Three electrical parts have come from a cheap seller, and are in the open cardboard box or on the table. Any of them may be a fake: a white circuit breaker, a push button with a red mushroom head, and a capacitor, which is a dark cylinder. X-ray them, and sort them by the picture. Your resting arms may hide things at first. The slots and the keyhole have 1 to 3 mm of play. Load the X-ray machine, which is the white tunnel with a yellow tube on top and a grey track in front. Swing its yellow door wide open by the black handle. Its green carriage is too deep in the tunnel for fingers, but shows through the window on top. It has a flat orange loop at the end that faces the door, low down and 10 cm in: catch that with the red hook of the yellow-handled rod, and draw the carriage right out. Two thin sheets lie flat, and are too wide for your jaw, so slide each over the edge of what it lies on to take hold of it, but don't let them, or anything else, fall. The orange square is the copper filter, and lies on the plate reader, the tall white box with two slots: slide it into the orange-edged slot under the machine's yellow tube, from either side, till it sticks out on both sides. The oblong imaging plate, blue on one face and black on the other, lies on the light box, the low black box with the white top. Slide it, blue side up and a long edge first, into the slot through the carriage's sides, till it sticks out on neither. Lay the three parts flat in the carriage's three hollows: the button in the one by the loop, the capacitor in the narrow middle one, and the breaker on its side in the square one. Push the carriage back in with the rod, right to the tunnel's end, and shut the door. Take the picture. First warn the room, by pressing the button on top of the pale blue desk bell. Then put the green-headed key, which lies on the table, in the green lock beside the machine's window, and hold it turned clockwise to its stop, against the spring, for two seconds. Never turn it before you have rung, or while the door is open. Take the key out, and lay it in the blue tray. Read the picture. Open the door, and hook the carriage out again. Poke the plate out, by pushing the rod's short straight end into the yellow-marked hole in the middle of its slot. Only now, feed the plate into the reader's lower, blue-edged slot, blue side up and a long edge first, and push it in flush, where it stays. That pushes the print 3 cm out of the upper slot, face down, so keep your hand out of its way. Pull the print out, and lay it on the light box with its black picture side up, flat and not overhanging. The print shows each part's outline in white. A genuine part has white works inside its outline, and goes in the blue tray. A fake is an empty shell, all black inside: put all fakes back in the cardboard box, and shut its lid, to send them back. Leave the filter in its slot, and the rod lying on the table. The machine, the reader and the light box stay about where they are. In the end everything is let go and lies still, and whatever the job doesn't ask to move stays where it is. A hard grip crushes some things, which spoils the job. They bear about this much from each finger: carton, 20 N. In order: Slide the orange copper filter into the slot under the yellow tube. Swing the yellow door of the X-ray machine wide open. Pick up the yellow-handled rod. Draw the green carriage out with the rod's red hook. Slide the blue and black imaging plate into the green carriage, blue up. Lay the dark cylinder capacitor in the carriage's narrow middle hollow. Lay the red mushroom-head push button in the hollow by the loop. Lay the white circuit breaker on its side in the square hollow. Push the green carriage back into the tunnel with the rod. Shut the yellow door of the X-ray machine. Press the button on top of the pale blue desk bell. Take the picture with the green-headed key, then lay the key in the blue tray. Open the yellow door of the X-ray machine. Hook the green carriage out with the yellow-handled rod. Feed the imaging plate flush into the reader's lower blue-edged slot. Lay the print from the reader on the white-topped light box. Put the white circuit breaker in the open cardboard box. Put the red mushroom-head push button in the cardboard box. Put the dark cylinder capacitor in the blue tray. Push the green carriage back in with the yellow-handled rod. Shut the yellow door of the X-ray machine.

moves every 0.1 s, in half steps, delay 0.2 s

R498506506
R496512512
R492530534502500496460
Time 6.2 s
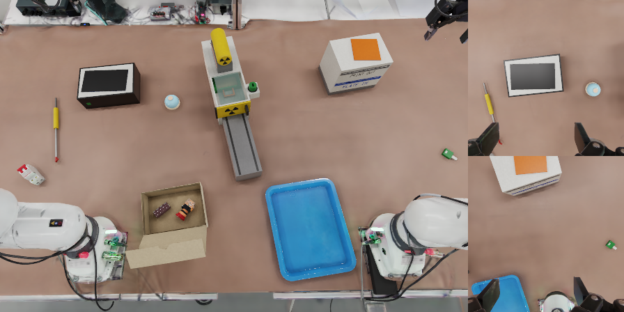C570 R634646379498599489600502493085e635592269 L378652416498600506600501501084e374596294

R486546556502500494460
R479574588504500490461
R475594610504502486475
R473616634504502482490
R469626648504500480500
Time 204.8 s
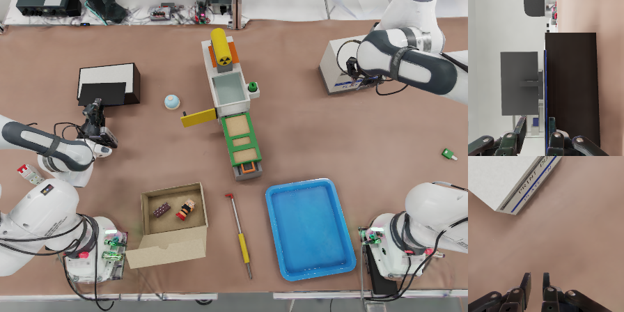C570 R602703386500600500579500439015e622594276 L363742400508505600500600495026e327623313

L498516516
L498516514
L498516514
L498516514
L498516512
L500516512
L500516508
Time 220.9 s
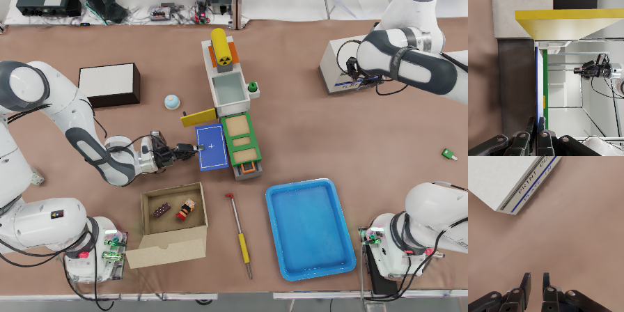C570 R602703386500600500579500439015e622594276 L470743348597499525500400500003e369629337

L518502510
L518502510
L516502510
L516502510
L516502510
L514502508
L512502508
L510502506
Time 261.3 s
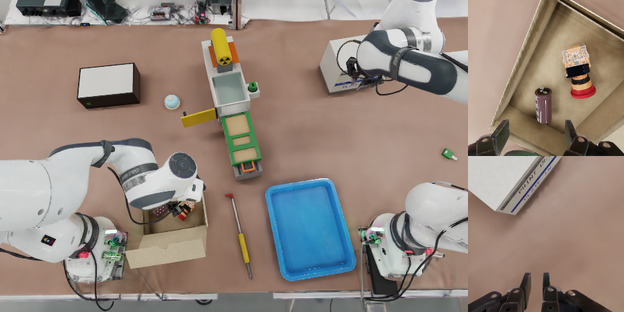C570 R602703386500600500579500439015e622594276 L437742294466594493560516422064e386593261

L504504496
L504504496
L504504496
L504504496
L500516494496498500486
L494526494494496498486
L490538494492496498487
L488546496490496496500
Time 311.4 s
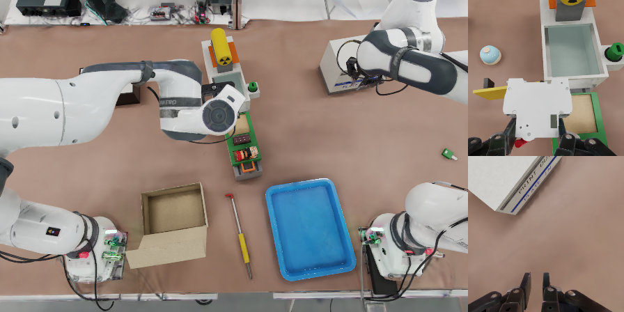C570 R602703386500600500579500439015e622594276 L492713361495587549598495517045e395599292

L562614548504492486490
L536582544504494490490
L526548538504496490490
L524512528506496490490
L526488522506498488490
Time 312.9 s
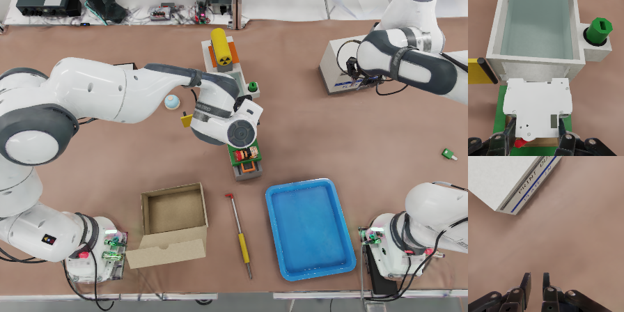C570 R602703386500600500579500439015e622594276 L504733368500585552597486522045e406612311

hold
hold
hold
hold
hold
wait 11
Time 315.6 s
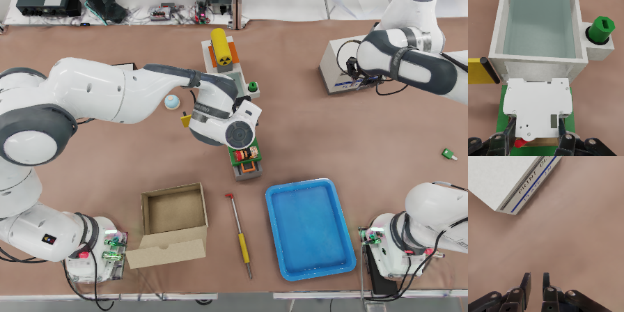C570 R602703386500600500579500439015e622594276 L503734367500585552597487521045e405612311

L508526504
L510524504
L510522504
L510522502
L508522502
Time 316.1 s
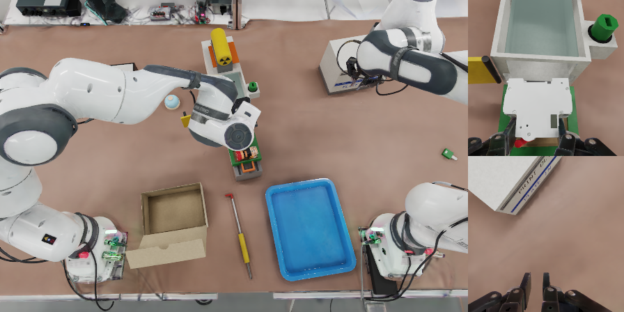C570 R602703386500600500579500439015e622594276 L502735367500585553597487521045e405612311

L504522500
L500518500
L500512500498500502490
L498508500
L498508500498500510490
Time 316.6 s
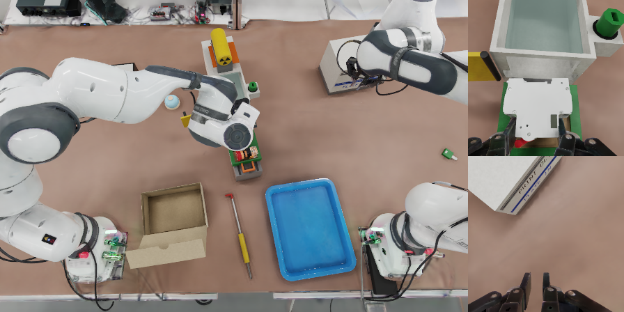C570 R602703386500600500579500439015e622594276 L502737367501586552597486522045e406613312

L500510500496500516490
L502512500496500520490
L504512500494498526490
L504514498494498524490
L506512498492498520490
L504510496492498514490
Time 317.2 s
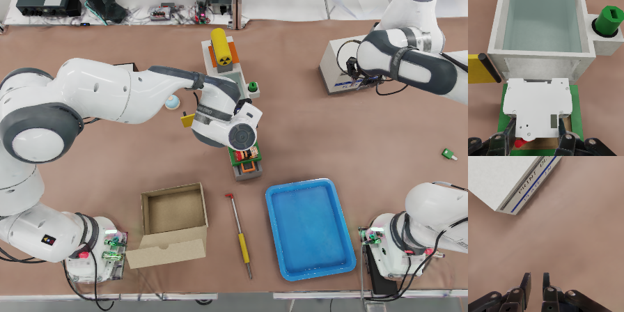C570 R602703386500600500579500439015e622594276 L502738367495585552597493521045e407614313

L504508496494498512490
L504504496494498510490
L504502494494498508490
L504502494496498506490
L502502496
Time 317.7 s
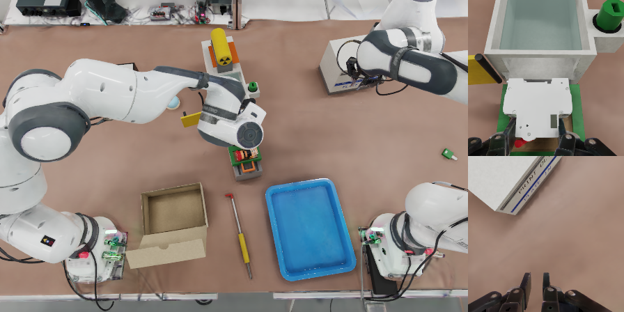C570 R602703386500600500579500439015e622594276 L502739368491586550598498522045e409616314

L502502498
hold
hold
hold
hold
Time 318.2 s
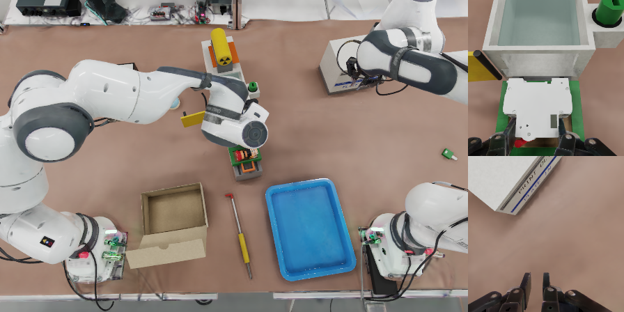C570 R602703386500600500579500439015e622594276 L503739367489586549597500522045e410617314

hold
L498500500500500500514
L498500500500500500514
L498500500500502500514
L498500500500502500509
hold
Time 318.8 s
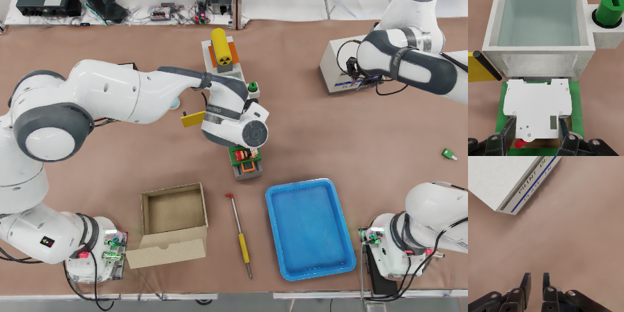C570 R602703386500600500579500439015e622594276 L503739367489586549597500522059e410617315

hold
hold
hold
hold
hold
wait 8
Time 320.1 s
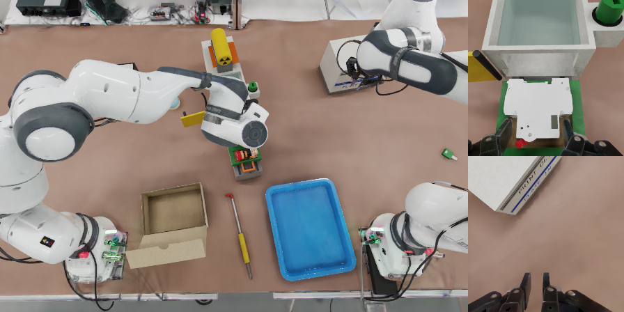C570 R602703386500600500579500439015e622594276 L503740367489587549598500522059e410617314

hold
L498490500
L498484498
L500470494
L500456488
L500438478
L500424470
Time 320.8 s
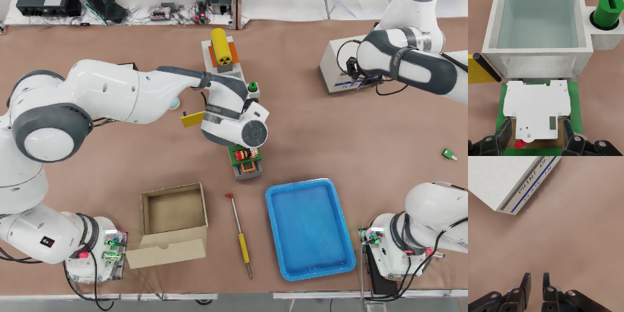C570 R602703386500600500579500439015e622594276 L503737367490586550598499522059e410616313

L498420442494500500500
L494420420490498500500
L489442376484500498500
L487462344480500496500
L485488314474502494500
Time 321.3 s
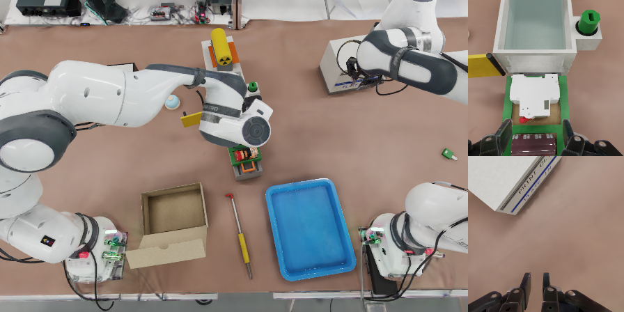C570 R602703386500600500579500439015e622594276 L506725357493589545598497521059e406610306

L489504300472502492500
L489518296470502492500
L491524296470500492500
L493528298470498494500
L497528298470496494500
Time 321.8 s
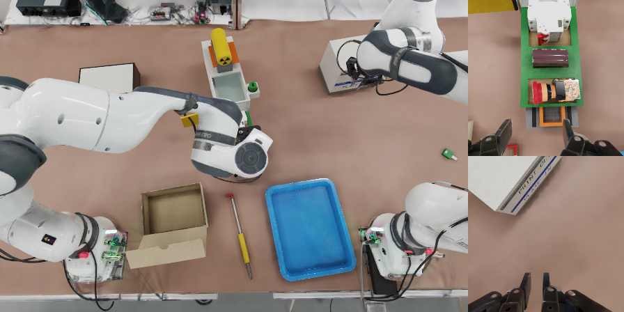C570 R602703386500600500579500439015e622594276 L506726319498596528598496519059e403603297

L499530298472494496500
L505532298472492496500
L507540306474492498500e540522514
L513546314472494500500e552534526
L515556346474494502500
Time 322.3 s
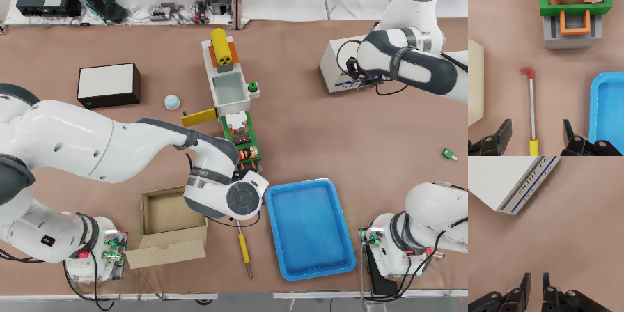C570 R602703386500600500579500439015e622594276 L504733283501599512598497520059e405602293

L519562378476494502500
L518556422482494502500
L522548454488494500500
L524532476492496500500
L526516484496496498500
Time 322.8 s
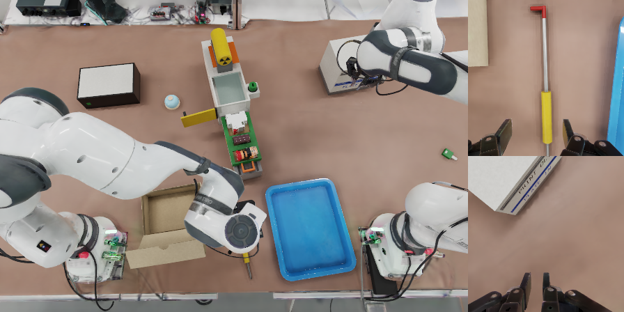C570 R602703386500600500579500439015e622594276 L503742263500600502598500521059e411606294

L526506486
L526500486
L526500484
L526500484
L522500486
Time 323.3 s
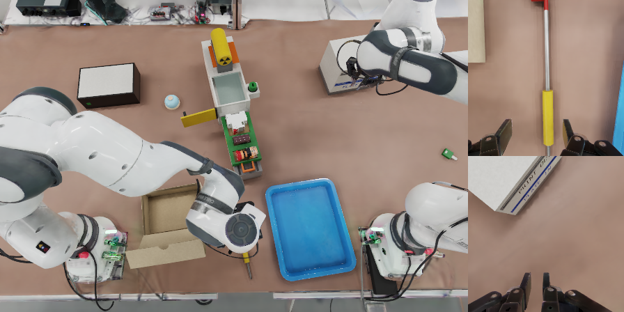C570 R602703386500600500579500439015e622594276 L503744263500600501598500522059e413608296

L514504490
L506506496
L500504502
L496502504
L496498504
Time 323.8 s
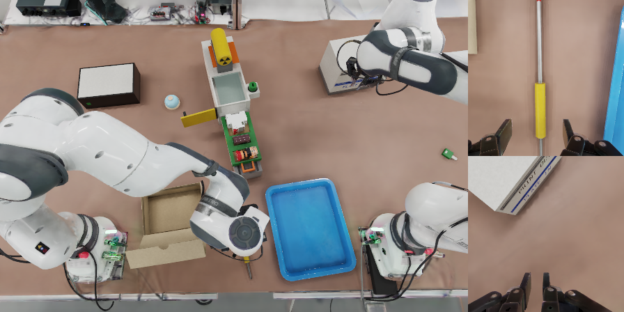C570 R602703386500600500579500439015e622594276 L507744261501600499597499523059e415609297

L496496504
L496494502
L498494502
L498494502
L498494500
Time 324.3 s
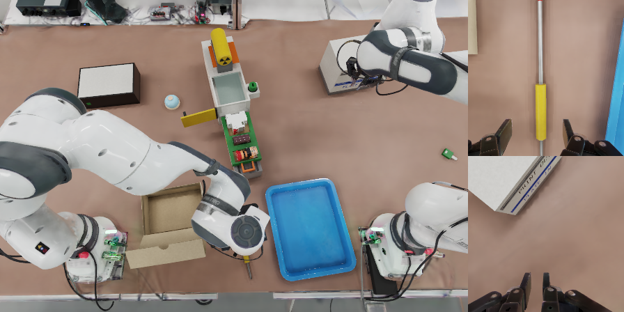C570 R602703386500600500579500439015e622594276 L507745261500600499597500523059e415610298

L498494500
L498496500
L498496502
L498496504
L498496504
L498496504
L498504502500500500487
L500514498500500500487
L500528490500500500488
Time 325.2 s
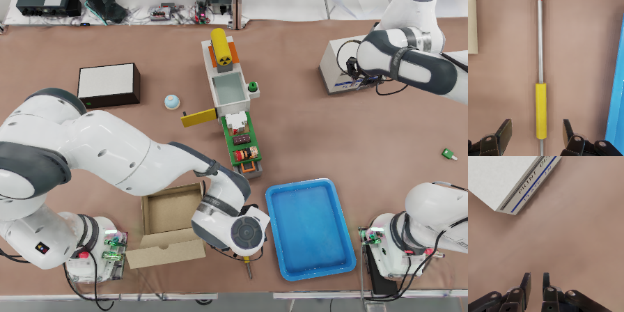C570 R602703386500600500579500439015e622594276 L507744261500600500597500523059e416610297

L502544482
L502550478
L504552472
L508544474492500500500
L512536478492500500500
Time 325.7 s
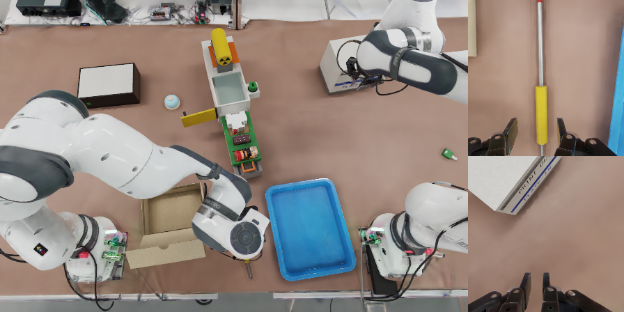C570 R602703386500600500579500439015e622594276 L506747261500600504598499522046e417610296

L514530482490500500500
L514526484490498498500
L512528484492498498500
L512532484492500498500
L508542484492500500500
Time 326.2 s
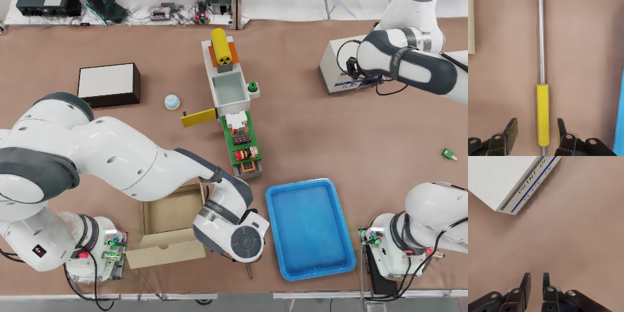C570 R602703386500600500579500439015e622594276 L506749260500600503598499522046e419612296

L508548484492500500500
L508554486492498500500
L508558484492498500500
L508556484494498500500
L508552484494498500500
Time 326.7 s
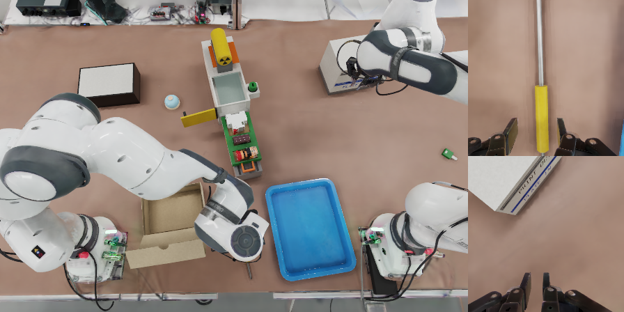C570 R602703386500600500579500439015e622594276 L506755260500600502598500521046e422615298

L508544484494498500500
L508538486494498500500
L508530488
L508526488
L508522488
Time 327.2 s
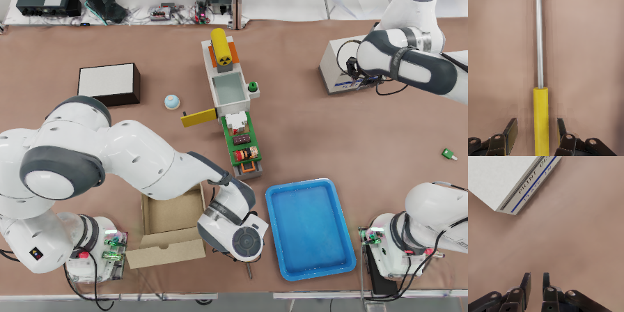C570 R602703386500600500579500439015e622594276 L506760259499600502598500522046e425618299

L506518488
L506518488
L506516488
L506516488
L504516488
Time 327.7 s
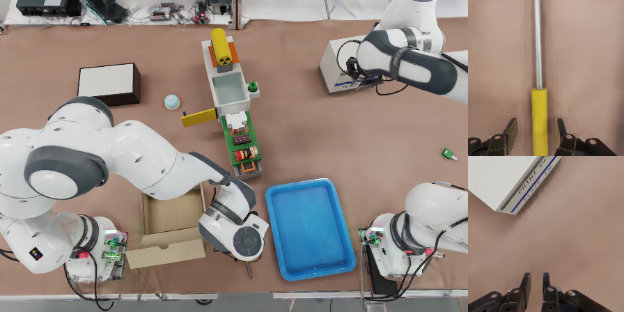C570 R602703386500600500579500439015e622594276 L507761259499600502598500522046e426619299

L502512492
L502506496
L502500500500500498460
L502496502500500498460
L500496502502500498460
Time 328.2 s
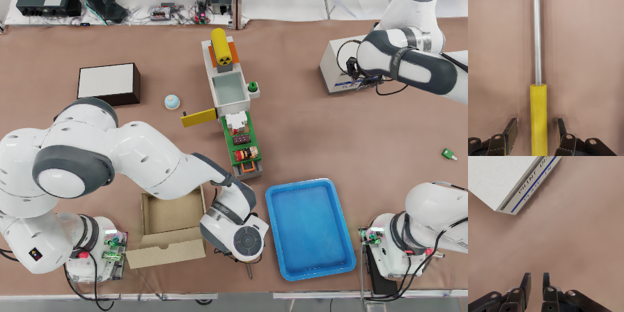C570 R602703386500600500579500439015e622594276 L507764257500600499597501522045e427621300

L498496502502500500471
L496496502502500500483
L496496502502502500483
L496496502502500500483
L496496502
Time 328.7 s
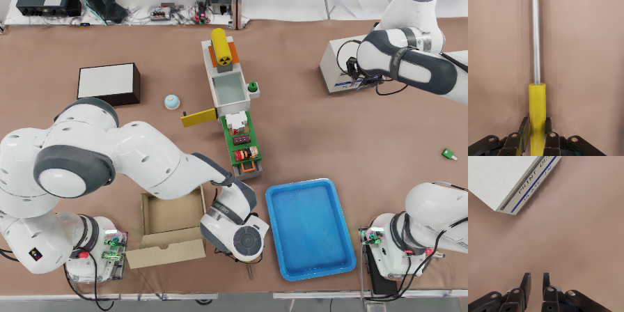C570 R602703386500600500579500439015e622594276 L508763257500600499597500522018e427621300

L496496502
L496496504
L496496504
L496496504
L496496504
L496496504
L496496504
L496496504
L496498504
L496498502
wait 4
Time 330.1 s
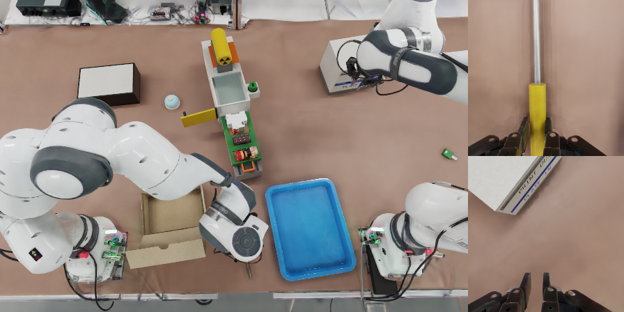C570 R602703386500600500579500439015e622594276 L507763258500600500597500522018e427620299

hold
L502496500
L502490500
L502474500
L500458498
L500426498498500498490
L496398498496500496490
L504368512496502488490
L510350528496502480490
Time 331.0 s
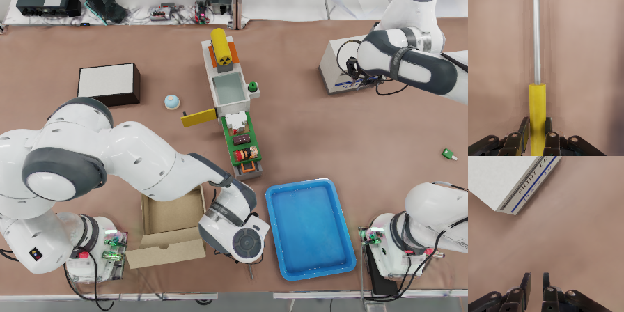C570 R602703386500600500579500439015e622594276 L509756257502600500597498524018e422616297

L532352556498502470490
L554362574498502460490
L569402592500502458490
L577436600500502460490
L565476590498502468490
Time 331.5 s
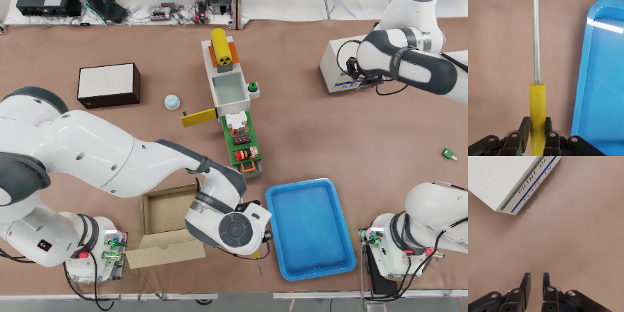C570 R602703386500600500579500439015e622594276 L517731265521598500595480525018e409605294

L556502580498504476490
L538516556496506484490
L528520530494506490490
L524516504492506494490
L522512492492506496490
